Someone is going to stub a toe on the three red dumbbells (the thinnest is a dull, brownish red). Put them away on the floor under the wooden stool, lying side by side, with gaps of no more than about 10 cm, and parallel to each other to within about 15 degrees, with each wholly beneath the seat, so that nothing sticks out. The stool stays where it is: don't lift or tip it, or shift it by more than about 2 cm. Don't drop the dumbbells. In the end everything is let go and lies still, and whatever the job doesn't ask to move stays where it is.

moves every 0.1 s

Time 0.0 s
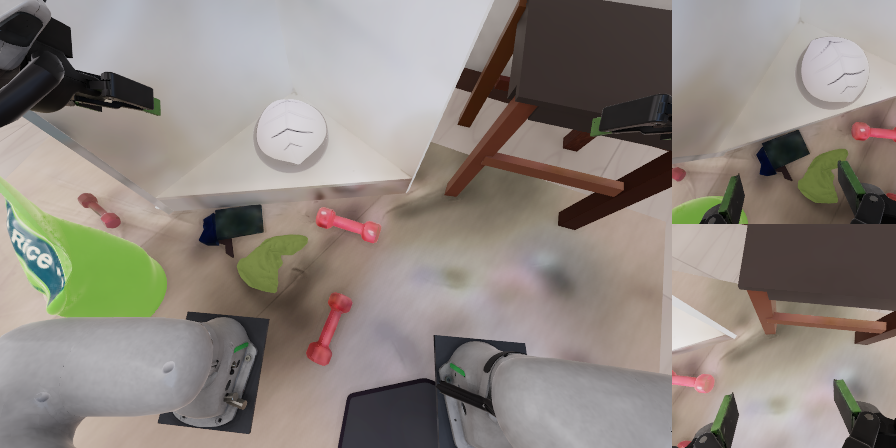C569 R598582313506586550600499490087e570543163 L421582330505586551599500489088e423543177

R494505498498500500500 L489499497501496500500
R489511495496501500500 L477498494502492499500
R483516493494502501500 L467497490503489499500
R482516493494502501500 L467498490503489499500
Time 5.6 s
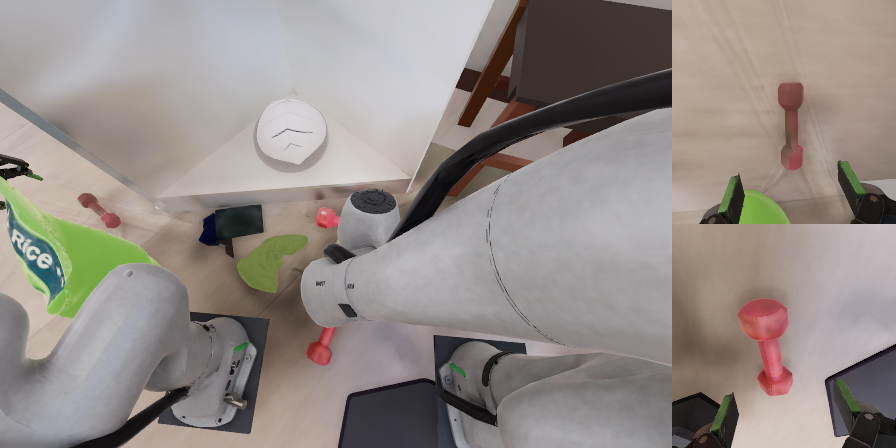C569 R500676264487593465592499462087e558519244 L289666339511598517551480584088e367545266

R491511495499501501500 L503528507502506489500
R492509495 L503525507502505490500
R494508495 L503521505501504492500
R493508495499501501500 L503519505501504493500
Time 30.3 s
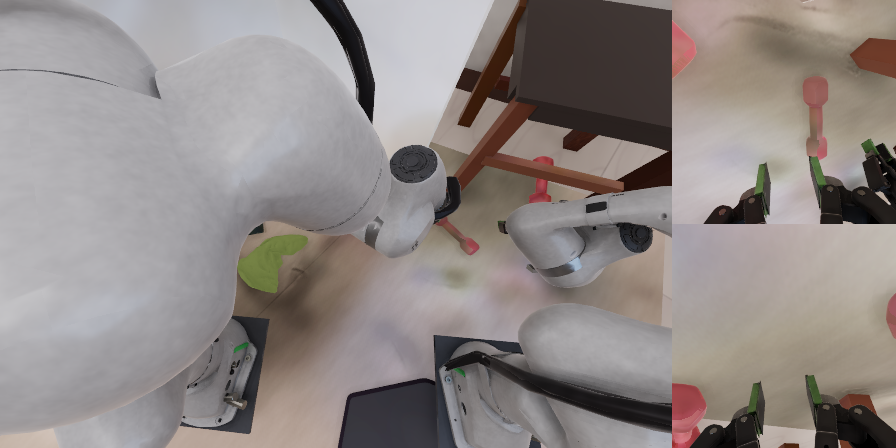C569 R623696323497591542401502487043e633546257 L557671312535593508572468561041e468532267

R477494491499489500510 L470483500499500503500
R477493490499489500517 L472481501
R477492491499489500509 L471481501499500502500
R477491490500490500517 L471483502498500503500
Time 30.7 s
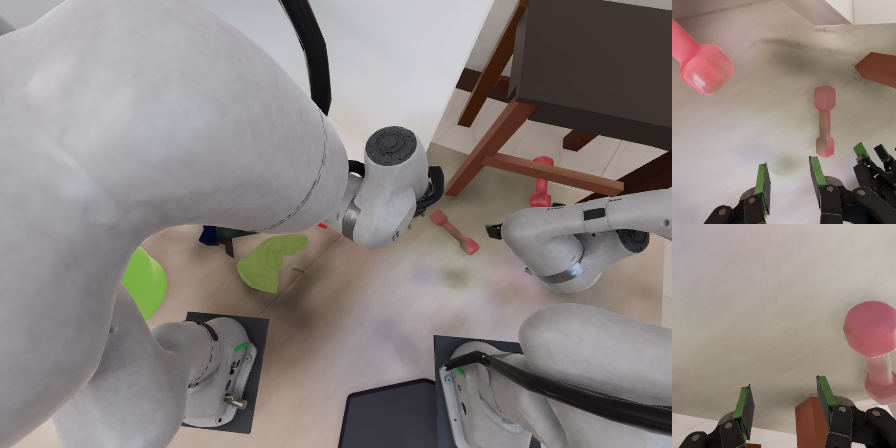C569 R613694320490591540405503469062e630542256 L544662313532595507573471561041e456524261

R478490489500490500510 L472482503498500503500
R480489488499491501517 L472481504
R483489489499491501509 L471482504498500502500
R485489490499492500514 L472482503498500502505
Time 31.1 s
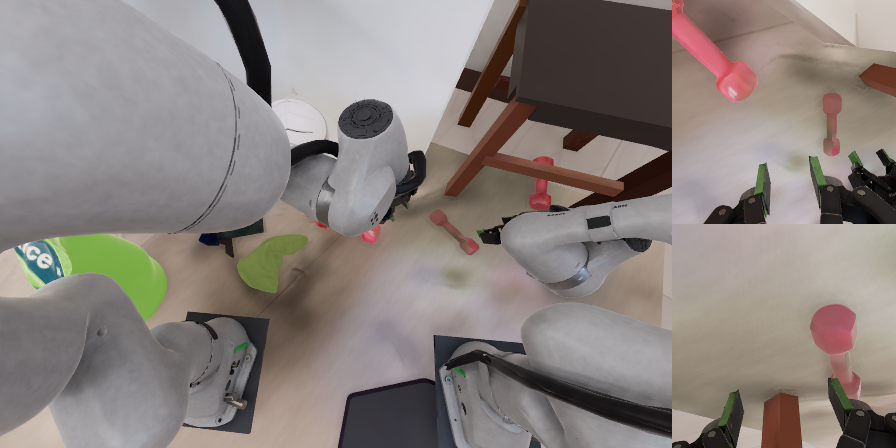C569 R606690318484591538410502456080e627538253 L533653315529595505574474561042e446518255

R485490490499493500506 L473481503498500503505
R486491490499494500507 L472481503499500503509
R488492491499495501500 L472481503498500502506
R489493491500495501500 L472481503498500502510
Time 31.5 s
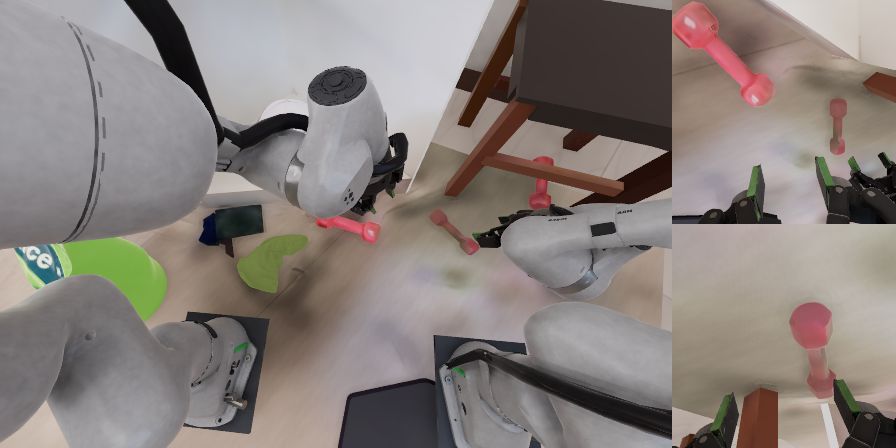C569 R601687316481591535414502448087e624534251 L522644317527596504575477562053e436515248

R490493492500495501500 L472482502498500502505
R491494492499496500500 L473481502499499502509
R490495493499496500500 L472481502499499502505
R490496494499496500500 L472481502499500502511
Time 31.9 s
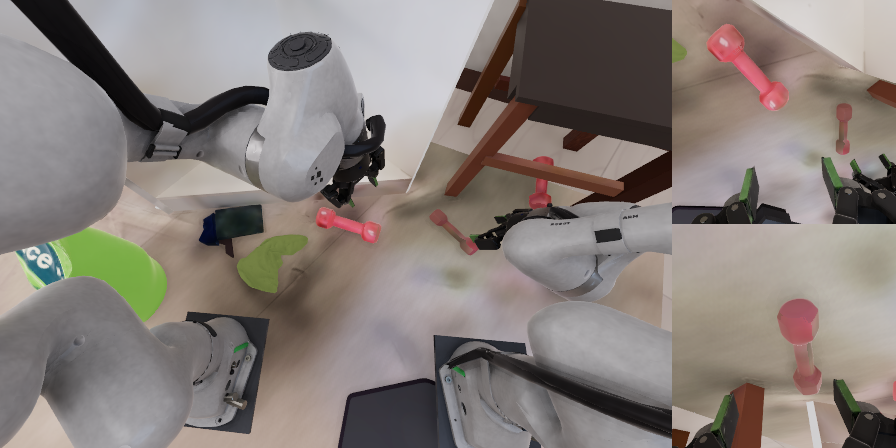C569 R597685314478592534418502443087e622532248 L511636318524597503575479562063e427514240

R491497493499497501500 L472481503499500502506
R492499493499497501500 L473481503499500502510
R491500494499497500500 L472481502499500502505
R491502495499497500500 L473481501500500501509
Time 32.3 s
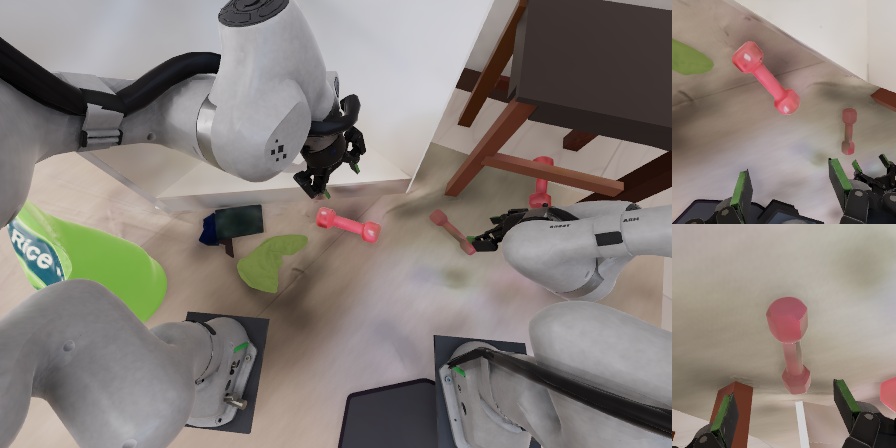C569 R594684313476592532421501439087e622532248 L499627320522597503576481562075e419515232

R492503496 L472481501500499501506
R495504496499499500500 L472481501499499501511
R495505498 L472479502499500501507
R496505499500499500500 L477483502499500501505
